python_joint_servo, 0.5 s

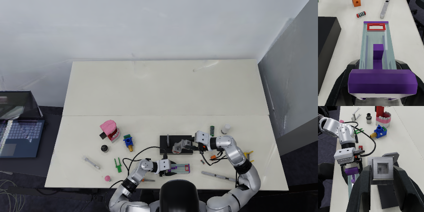R joints -47 -60 10 -18 48 53 60, 274 -63 213, 14 86 -49, 99 -17 -1, 24. L joints -17 36 -31 -14 -11 19 -55, 206 -10 29, 0 -88 -48, -100 -1 1, 40. Camera -9 57 1138, 45 0 -89, -2 -100 -1
right.servo_j([-0.815, -1.047, 0.180, -0.317, 0.844, 0.924, 1.048])
right.gripper.move(0.024)
left.servo_j([-0.303, 0.636, -0.544, -0.247, -0.188, 0.327, -0.956])
left.gripper.move(0.040)

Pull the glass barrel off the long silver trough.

right.servo_j([-0.813, -1.049, 0.179, -0.308, 0.839, 0.917, 1.048])
right.gripper.move(0.000)
left.servo_j([-0.305, 0.624, -0.554, -0.244, -0.172, 0.317, -0.962])
left.gripper.move(0.000)
